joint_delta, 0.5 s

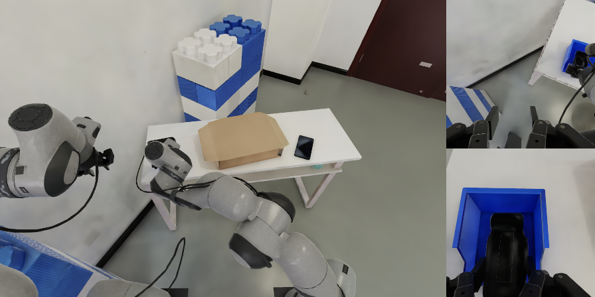R joints 56 38 -10 -75 -15 134 45, 579 286 806, 45 9 -89, 21 -98 1, 54. L joints -10 -47 13 -123 19 94 -28, 350 425 1108, 29 17 -94, 50 -87 0, 43. Camera -54 8 1706, 63 1 -78, -1 -100 -1

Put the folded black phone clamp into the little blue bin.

R495536499531505512508460 L500500500500500500500501
